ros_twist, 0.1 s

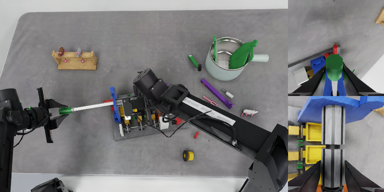R 317 49 139, 36 41 -84, 87 17 46, 30. L 270 297 141, 47 -45 -76, 88 17 44, 20. Camera -1 2 866, 41 4 -91, 2 -100 -3

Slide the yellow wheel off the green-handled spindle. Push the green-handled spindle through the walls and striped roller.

right_twist: {linear: {x: 0.000, y: 0.000, z: 0.000}, angular: {x: 0.00, y: 0.00, z: 0.00}}
right_gripper: {position: 0.000}
left_twist: {linear: {x: -0.002, y: -0.019, z: 0.001}, angular: {x: 0.00, y: 0.00, z: 0.00}}
left_gripper: {position: 0.000}
